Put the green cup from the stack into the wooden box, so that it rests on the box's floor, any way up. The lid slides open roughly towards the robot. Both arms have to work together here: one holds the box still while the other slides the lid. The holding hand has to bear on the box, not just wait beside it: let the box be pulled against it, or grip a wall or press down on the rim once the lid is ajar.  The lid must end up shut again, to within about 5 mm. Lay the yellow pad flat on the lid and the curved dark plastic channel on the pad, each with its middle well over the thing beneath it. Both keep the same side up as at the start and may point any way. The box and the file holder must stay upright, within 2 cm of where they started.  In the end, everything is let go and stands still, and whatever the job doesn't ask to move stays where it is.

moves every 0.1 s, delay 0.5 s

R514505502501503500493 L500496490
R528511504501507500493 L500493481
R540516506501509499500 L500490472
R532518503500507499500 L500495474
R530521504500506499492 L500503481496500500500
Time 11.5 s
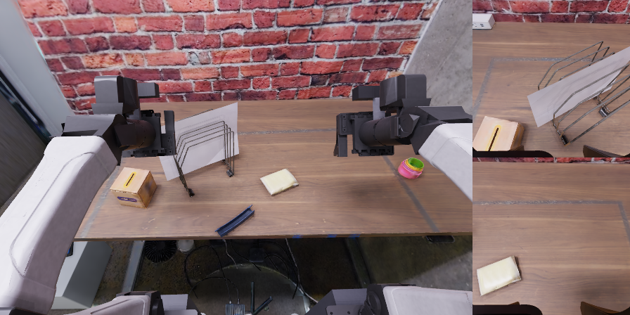C546 R572607353499570571600499502075 L448601351500564577600498502073

R530523506500505500493 L500511489494500500500
R539526506500507500500 L500514492493500500500
R531524505499506500500 L500513493494500500500
R529525506498505500492 L500512494494500500500
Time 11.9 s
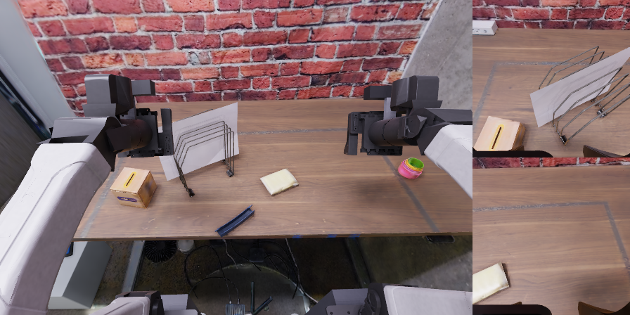C546 R583608355507568573600498492067 L448595347500559581600498502073

R530526507499505501494 L500512495494500500500
R539528507499508501500 L500511495495500500500
R532527504498506501500 L500509497496500500500
R530526504499506501492 L500507499
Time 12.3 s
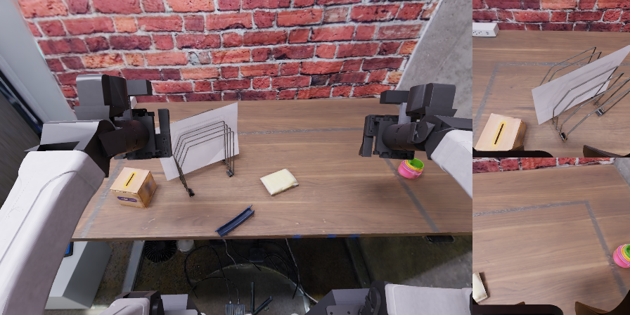C546 R594611356514566573598498483059 L448595345500560580600498502073

R530526505500506501493 L500506500
R538528506500508501500 L500504500
R530527504499506501500 L500502500
R530527504499506501492
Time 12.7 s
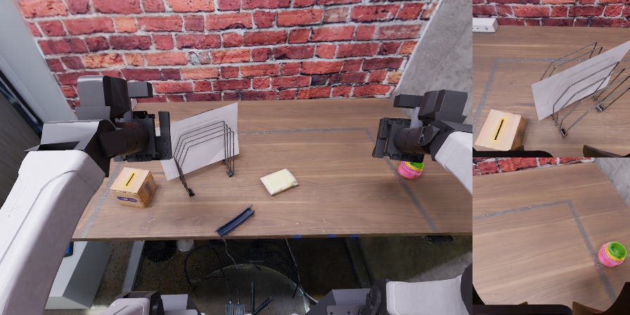C546 R605616358521566572597498474053 L448596344500562578600498502073

R532526504499506501493
R539528505500508501500
R531525503499506501500
R531522505500506501492
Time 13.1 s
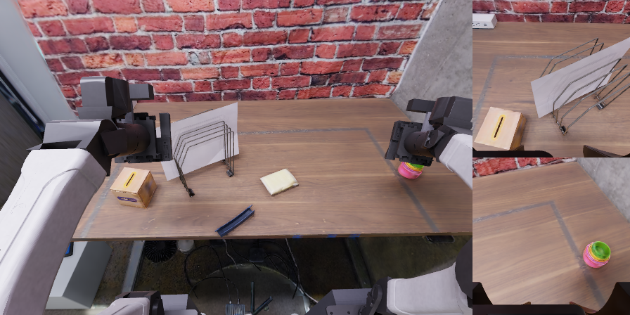C546 R616620360527564572594498466045 L448597344500564577600498502073

R533518507501507500494
R540520508502509500500
R534517506501508500500
R530514505502507500492
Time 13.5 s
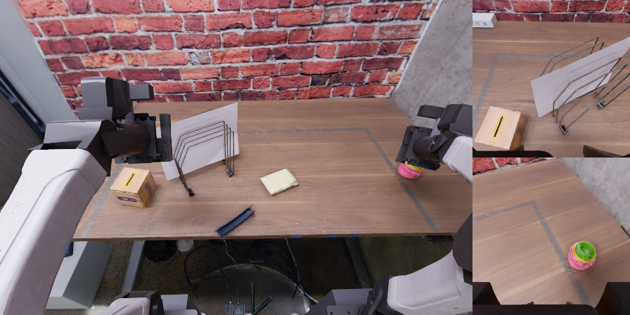C546 R626626361533564569591498458038 L448598344500564577600498502073

R526510506502507500493
R526509506502507500500
R524511504501506501500
R520512502501506501500
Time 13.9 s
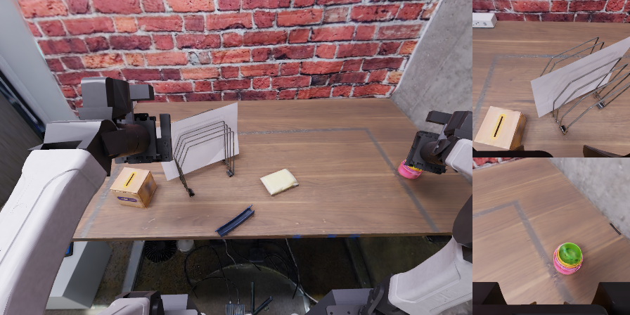C546 R636631362538564567588498452031 L448598344500564577600498502073

R517512500500505501500
R514511500500505501500
R514511500500505501500
R514511500500505501500
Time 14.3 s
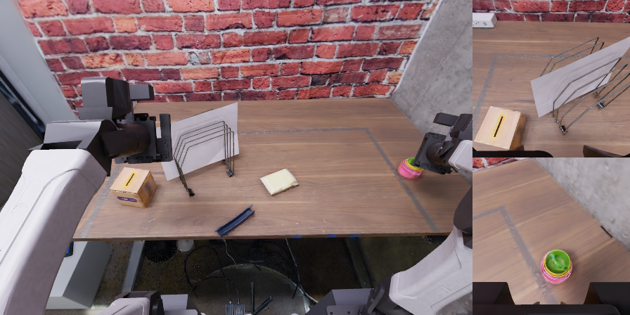C546 R642632365541562567586498448024 L448598344500564577600498502073

R515511500500505501500
R512511499499505502500
R509510499499504502500
R507509498499503502500
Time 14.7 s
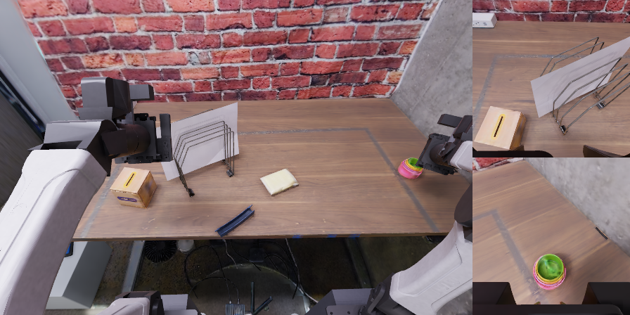C546 R645634365543561567584499446024 L448598344500564577600498502073

R505510497499503502500
R505510497499503502500
R505510497499503502500
R504510497498502502500
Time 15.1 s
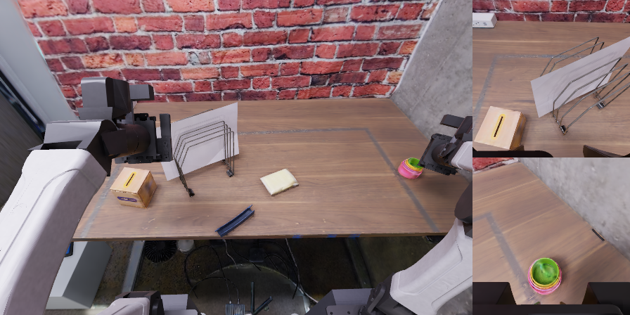C546 R648634366545560566583499445024 L448598344500564577600498502073

R503507498
R501502499
hold
hold
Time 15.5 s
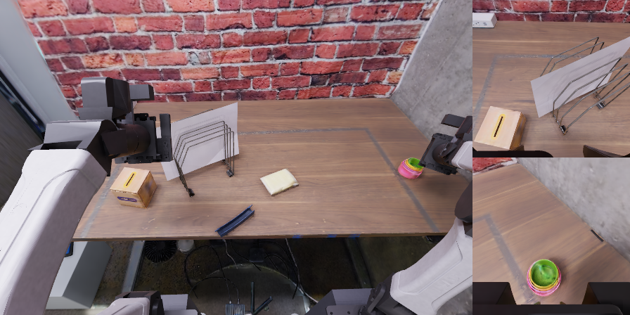C546 R649635366545560566583499444024 L448598344500564577600498502073

hold
R498500499
R498501499
hold
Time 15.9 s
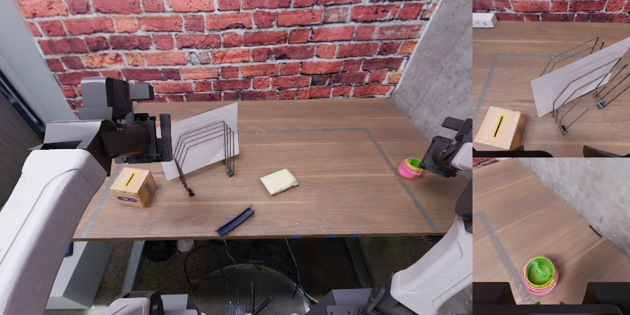C546 R650637365546561564582500443024 L448598344500564577600498502073

hold
R507503509
R515505519
R515506519
R513512517
R510514512
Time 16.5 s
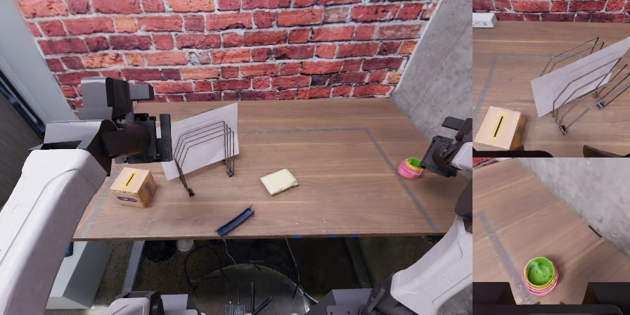C546 R649637365545562564582500443024 L448598344500564577600498502073

R511513514
R509511511
R506513507
R503514504
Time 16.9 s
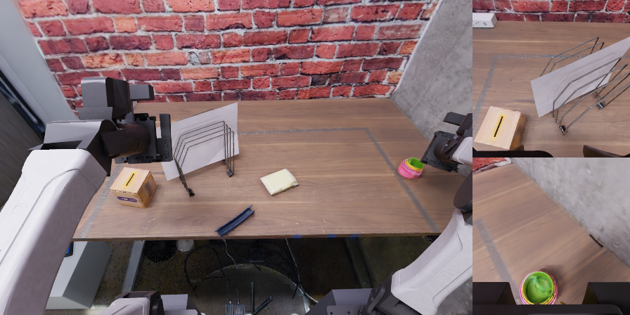C546 R654637371546561565582500443024 L448598344500564577600498502073

R502515503
R503514504
R504513505
R504511506
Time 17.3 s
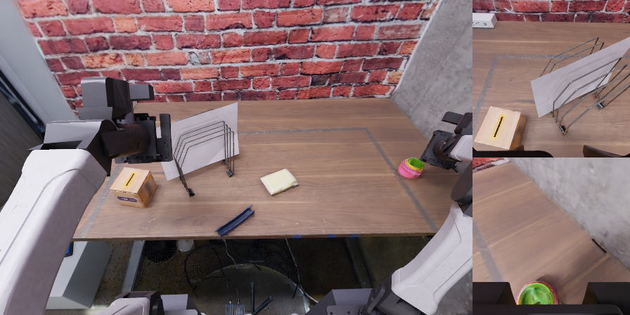C546 R657639375546561565582500443024 L448598344500564577600498502073

R504508506
R504505505502500498500
R504503505502500498500
R503503504502500498500
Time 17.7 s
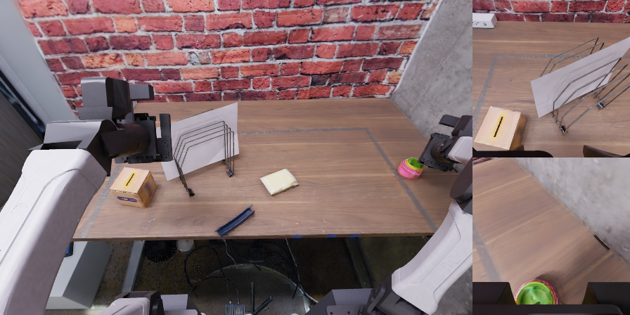C546 R657643375545564563582500443024 L448598344500564577600498502073

R502504504
R502504503
R502505503
R501505502
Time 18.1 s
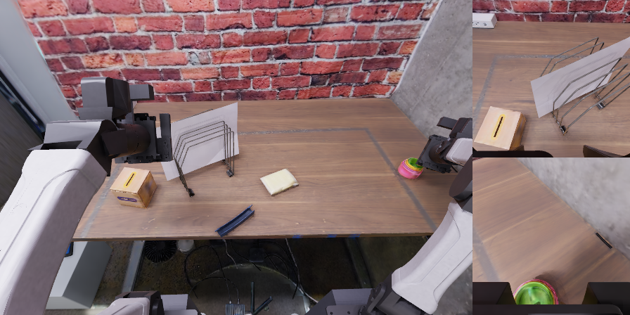C546 R657644375545563563582500442024 L448598344500564577600498502073

R500505500
R499503499
R499502499
R498503498
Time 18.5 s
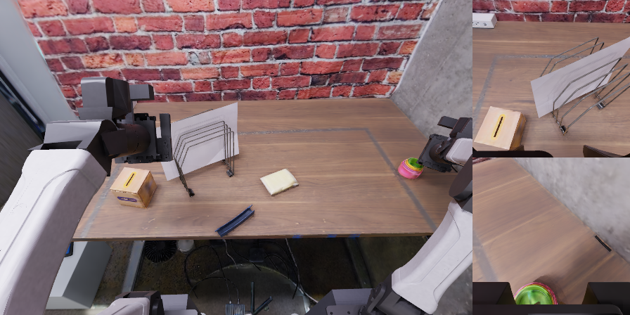C546 R658644376546562564582499442024 L448598344500564577600498502073

R498503498
R498503498
R498501499
hold
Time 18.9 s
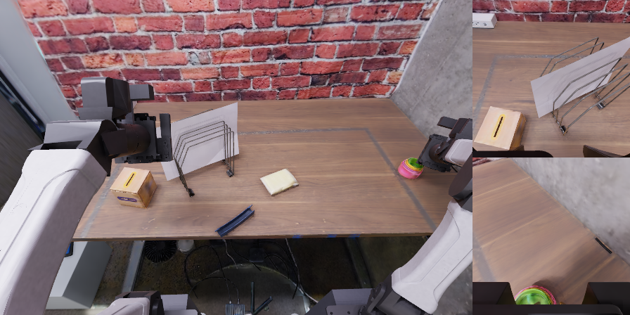C546 R659644376546561565582499442024 L448598344500564577600498502073

hold
hold
hold
R500500500500500500495
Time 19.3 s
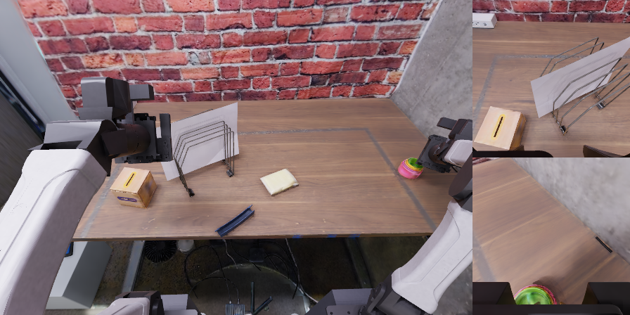C546 R658645376546561564582499442024 L448598344500564577600498502073

R500500499500500500495
R500500500500500500490
R499500500500500500492
R500499500500500500493
R500499500500500500496
R500499500500500500495
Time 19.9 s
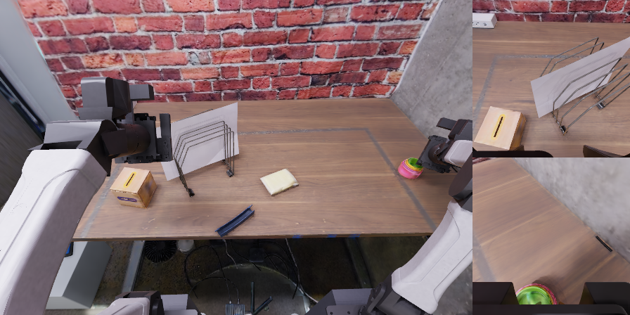C546 R658645376546562564582499442016 L448598344500564577600498502073

hold
hold
hold
R500490500500500500505
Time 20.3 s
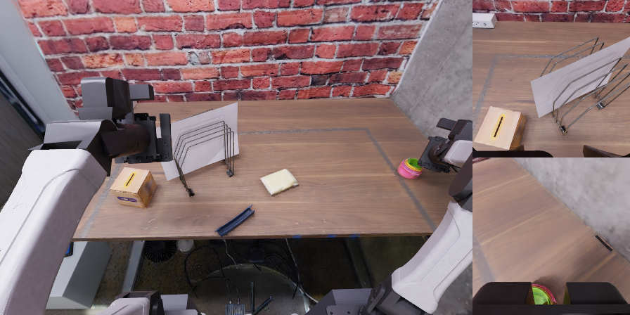C546 R658646376546562564582499442002 L448598344500564577600498502073

R500481500
R500473500
R500465500
R501457501
R502450502503500498500
R502456502504500497500
R501466502504500497500
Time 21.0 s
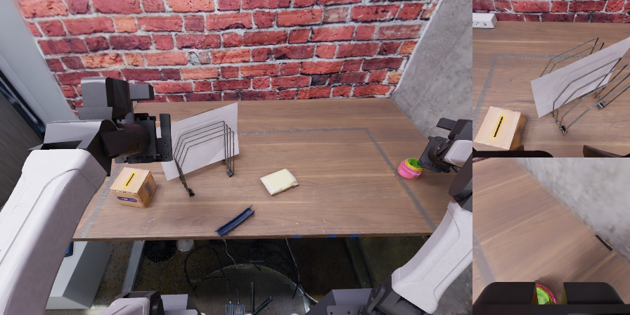C546 R658645375545563563582499442002 L448598344500564577600498502073

R500476501503500498500
R500483501
R501483501
R502482502502500498500
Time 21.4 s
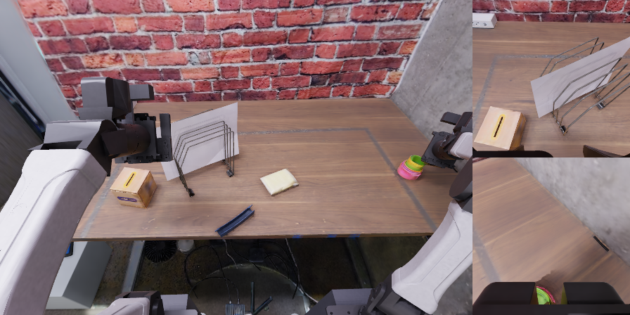C546 R658638376545564563582499442002 L448598344500564577600498502073

R502481503503500498500
R502482503503500498500
R502487503503500498500
R501495501
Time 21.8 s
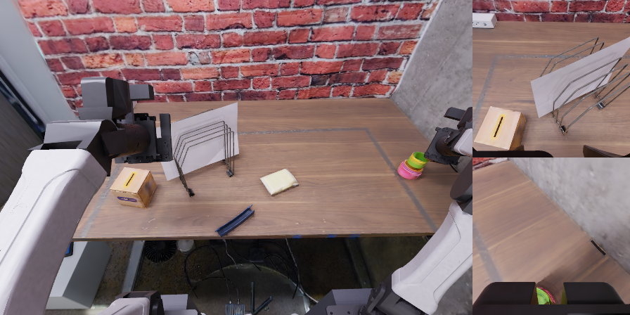C546 R658637375545564563582499442002 L448598344500564577600498502073

R500502500
R500505500
R499505501
R499505501
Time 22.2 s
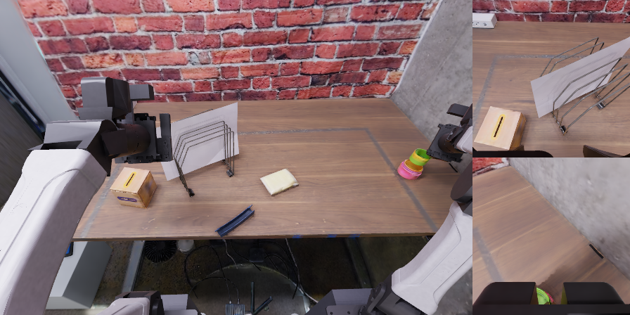C546 R658632376546561564582499442002 L448598344500564577600498502073

R500505501
R500505500
R500505500
R500504500
R500504500
R484504502499495501500
R469503504499491501500
R457502504499488501500
R461494506500488500500
R461485508502486498500
R462482508503486497500
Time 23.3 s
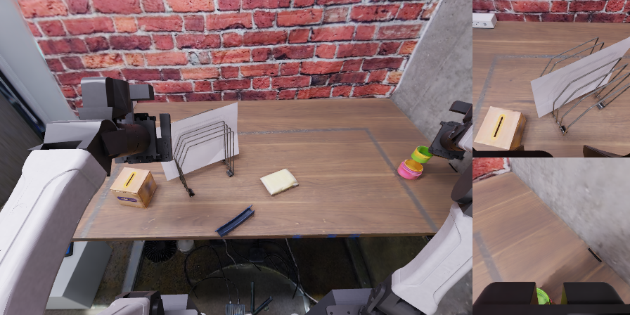C546 R658631376546561565582499442002 L448598344500564577600498502073

R456486505502485498500
R466489504501488498500
R463491506501487498500
R461492506501487498500
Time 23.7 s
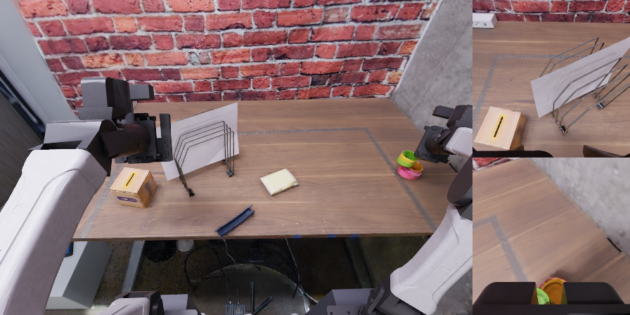C546 R646635378538564567587500451002 L448598344500564577600498502073

R455494504501486499500
R463492504501488499500
R463492505502488499500
R462493505502489498500
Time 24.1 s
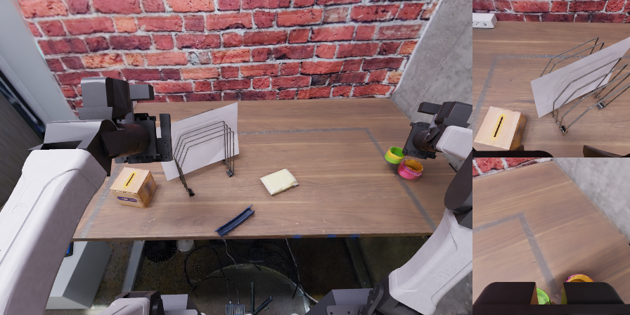C546 R635632379531563572592500460002 L448598344500564577600498502073

R456495503501488498500
R465495503501490498500
R465495504502491498500
R465496504502492498500
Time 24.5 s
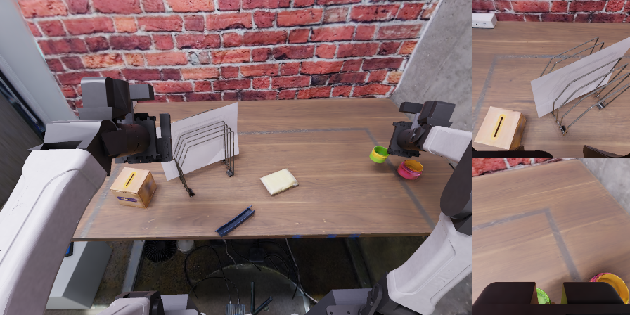C546 R622633381522563574596500471002 L448598344500564577600498502073

R459497503502492499500
R467496503502494499500
R466495504502494499500
R467496504502495499500
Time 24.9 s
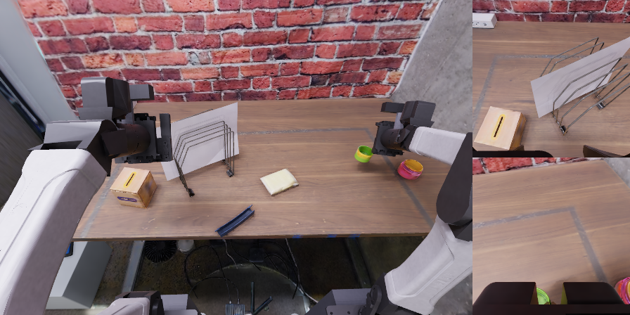C546 R610633383514563576598500481002 L448598344500564577600498502073

R462497504502495499500
R470497502502496499500
R467497502502495499500
R467496503502496499500
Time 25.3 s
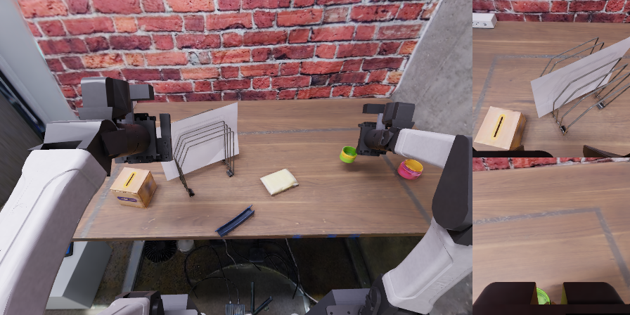C546 R597635384507563577600500491002 L448598344500564577600498502073

R463497504502495499500
R470497503502496500500
R468499503502496500500
R468502503501496500500
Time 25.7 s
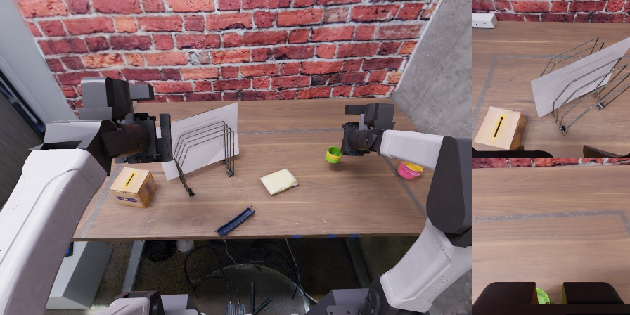C546 R585636385501563578600500499002 L448598344500564577600498502073

R463505504500496500500
R470506503499496500500
R468508504499495500500
R467509506499495499500
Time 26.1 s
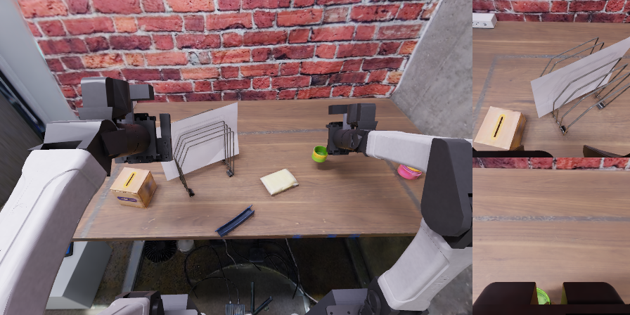C546 R573636387496562579600500506002 L448598344500564577600498502073

R462508508500494499500
R469504509501495499500
R467501510501494500500
R466499511502493500500
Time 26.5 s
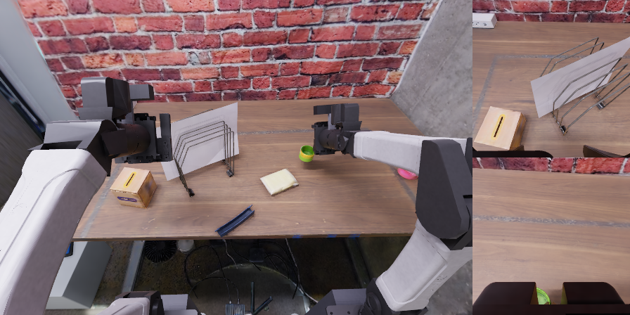C546 R562636387490561578599500512002 L448598344500564577600498502073

R461500513502492500500
R468502509501493500500
R465505508500492500500
R468505508500491500500
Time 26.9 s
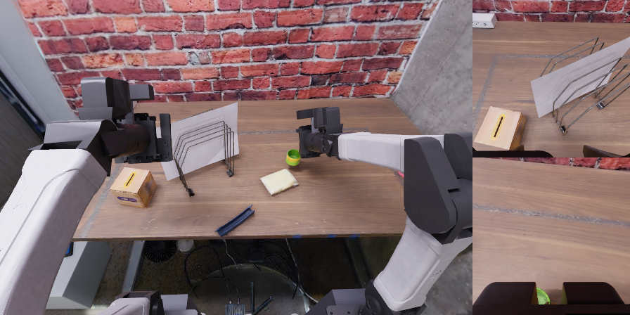C546 R550640387484563576598500520002 L448598344500564577600498502073

R467505509501491500500
R471505507501492499500
R476503505501493500500
R484507505501494500500
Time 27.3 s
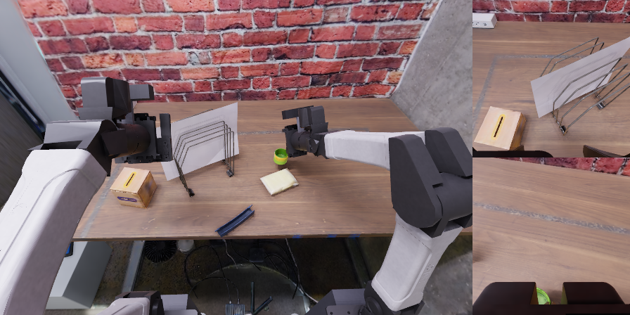C546 R539640389478562575596500528002 L448598344500564577600498502073

R492509506501496500500
R494512505501497499500
R495513504500497499500
R496513503500497499500
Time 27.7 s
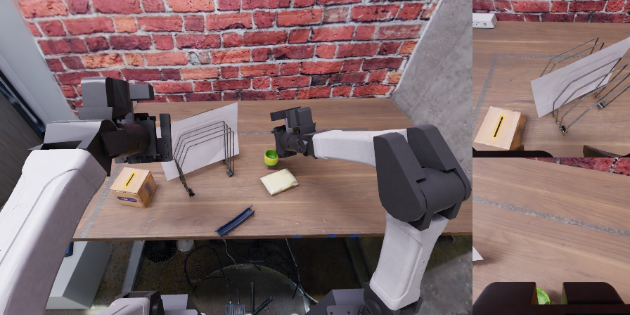C546 R531642390474562574594500534002 L448598344500564577600498502073

R497514502500497499500
R497515501500497499500
R497517500499497499500
R498516498498497498500
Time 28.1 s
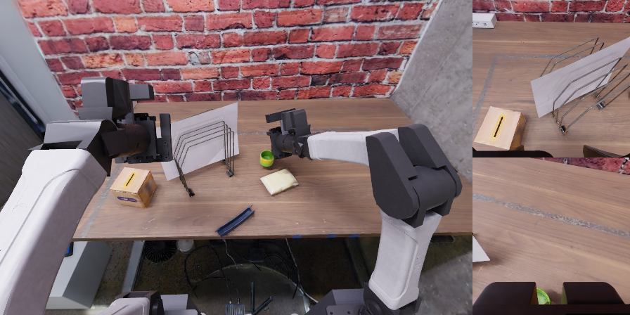C546 R529644391472561574594500535002 L448598344500564577600498502073

R498515497498497498500
R499512497498497498500
R499511497498497499500
R499511496498497498500
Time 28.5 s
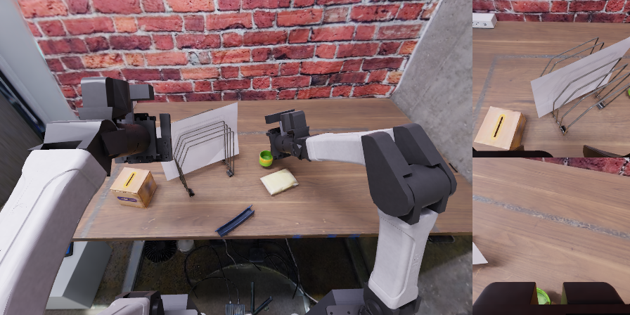C546 R529645393472560575594500535002 L448598344500564577600498502073

R499512496498497498500
R499511496498498499500
R499508497
R499504499
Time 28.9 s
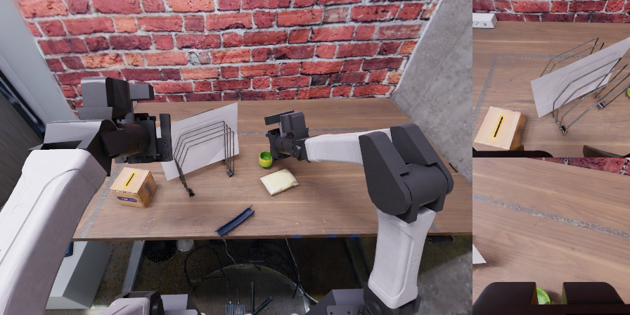C546 R529646393472560575594500535002 L448598344500564577600498502073

hold
R499498501
R500498501
R500498501
